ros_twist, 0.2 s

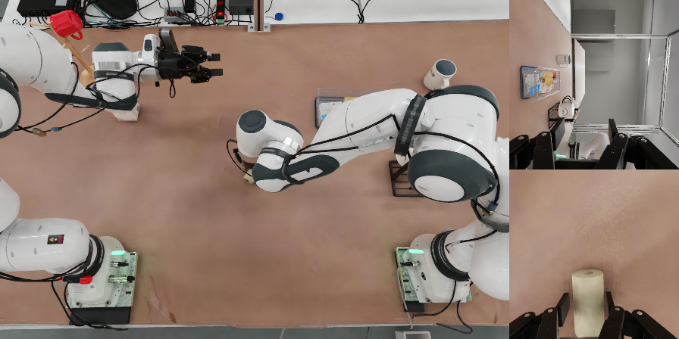R 295 37 24, 0 0 -100, -58 -81 0, 50. L 530 134 305, 2 -100 0, 0 0 100, 61. Camera -85 18 1038, 36 1 -93, 0 -100 -2

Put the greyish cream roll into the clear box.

right_twist: {linear: {x: 0.002, y: -0.002, z: -0.001}, angular: {x: 0.02, y: 0.00, z: 0.00}}
right_gripper: {position: 0.008}
left_twist: {linear: {x: 0.000, y: 0.000, z: 0.000}, angular: {x: 0.00, y: 0.00, z: 0.00}}
left_gripper: {position: 0.060}
